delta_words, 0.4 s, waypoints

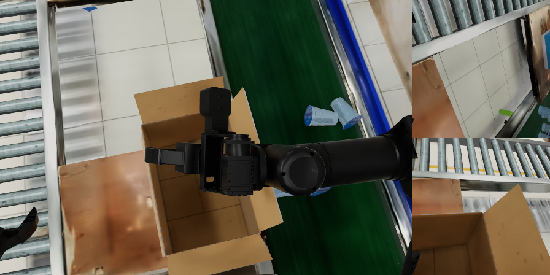R -83 752 234, -58 75 31, 81 56 17, 94. L -437 879 157, 22 57 79, 97 -2 -25, 94. Camera 1059, 0 94 34, 100 0 0

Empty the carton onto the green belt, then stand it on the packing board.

done
